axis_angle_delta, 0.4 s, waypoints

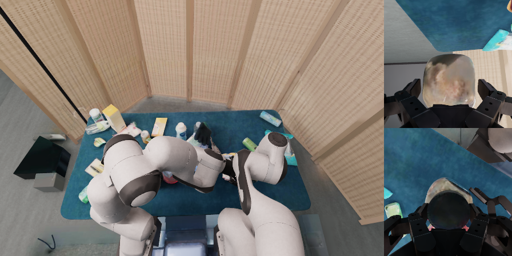R 266 -300 260, 1 0 -100, -59 80 0, 60. L 268 -279 209, -7 -89 -46, 100 -8 0, 85. Camera -112 -15 1210, 53 3 -84, 8 -100 2

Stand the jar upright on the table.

right position: 0.0 0.0 0.0; gripper: 4.0
left position: -0.1 -1.0 -0.4; rotation: -0.40 -0.54 0.74 0.6; gripper: 5.0
